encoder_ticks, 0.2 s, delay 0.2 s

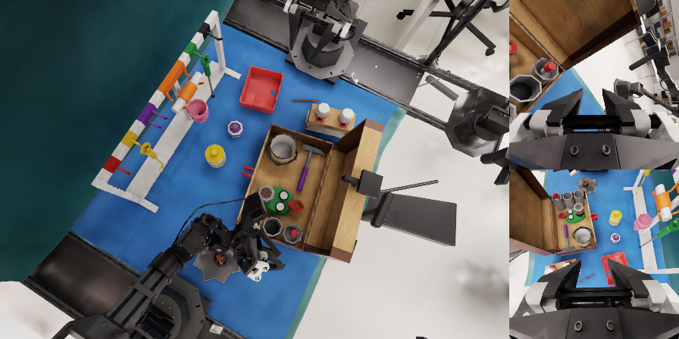R joints -1 -59 46 2 58 -5, 4 -254 280, 0 70 -71, 100 1 1, 49. L joints -4 -6 47 111 -69 -115, -184 196 163, -87 -13 -48, -47 49 73, 35. Camera -118 201 891, 12 -22 -97, -87 -49 0
2031,1382,2567,2075,2704,1994,49,2003,1974,2580,3309,1267,738,35

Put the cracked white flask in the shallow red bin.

2031,1382,2567,2075,2703,1995,50,1965,1959,2526,3462,1340,776,36
